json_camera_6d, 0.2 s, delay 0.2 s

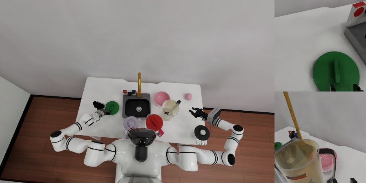R 437 147 1148, -57 -31 76, 77 -52 37, 28. L -266 173 1294, 19 -6 98, 93 34 -16, 40. Camera 1345, 0 -42 -91
{"right": {"position": [0.437, 0.147, 1.148], "rotation": [-0.281, -0.793, -0.540, 0.769, -0.523, 0.368], "gripper": 0.028}, "left": {"position": [-0.266, 0.173, 1.294], "rotation": [0.328, -0.937, -0.120, 0.925, 0.344, -0.160], "gripper": 0.040}}

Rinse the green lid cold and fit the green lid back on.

{"right": {"position": [0.437, 0.147, 1.148], "rotation": [-0.281, -0.793, -0.541, 0.769, -0.523, 0.368], "gripper": 0.030}, "left": {"position": [-0.253, 0.153, 1.330], "rotation": [0.335, -0.934, -0.126, 0.923, 0.353, -0.157], "gripper": 0.040}}
